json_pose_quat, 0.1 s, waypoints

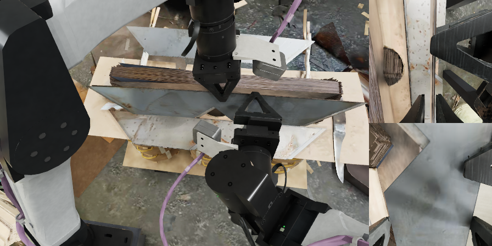R 257 -63 112, 96 0 -27, 27 2 96, 75. L 279 -7 142, -26 -17 -95, -96 -1 27, 10. Camera 48 -4 542, 38 13 -92, 14 -99 -8
{"right": {"position": [0.257, -0.063, 0.112], "rotation": [0.431, 0.557, 0.571, 0.422], "gripper": 0.075}, "left": {"position": [0.279, -0.007, 0.142], "rotation": [0.153, 0.710, -0.686, -0.038], "gripper": 0.010}}

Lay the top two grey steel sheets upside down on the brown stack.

{"right": {"rotation": [0.432, 0.556, 0.574, 0.418], "gripper": 0.064}, "left": {"position": [0.279, -0.008, 0.145], "rotation": [0.151, 0.710, -0.687, -0.032], "gripper": 0.000}}
